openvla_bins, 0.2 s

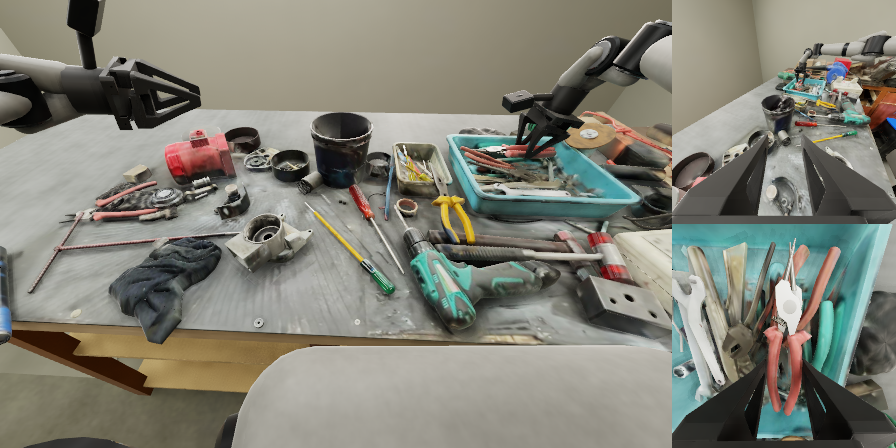R 435 -173 589, -18 69 70, 0 -71 70, 41. L -216 -192 384, 91 -14 38, 38 67 -65, 39. Base. Camera 364, 0 -70 -71

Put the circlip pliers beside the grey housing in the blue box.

129 129 132 128 127 127 0 128 128 128 128 128 128 112 128 128 128
